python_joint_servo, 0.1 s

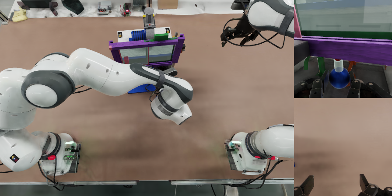R joints 6 -17 9 -129 3 113 15, 444 -388 331, 0 0 -100, 2 -100 0, 84. L joints -42 47 -47 -98 98 67 -136, 396 1 229, 90 37 -24, 38 -93 0, 40. Camera -51 23 935, 35 0 -94, 0 -100 -1
right.servo_j([0.111, -0.302, 0.162, -2.256, 0.054, 1.969, 0.256])
right.gripper.move(0.084)
left.servo_j([-0.725, 0.822, -0.821, -1.708, 1.704, 1.165, -2.379])
left.gripper.move(0.040)

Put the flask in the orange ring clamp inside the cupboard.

left.servo_j([-0.707, 0.805, -0.812, -1.715, 1.738, 1.204, -2.334])
left.gripper.move(0.000)
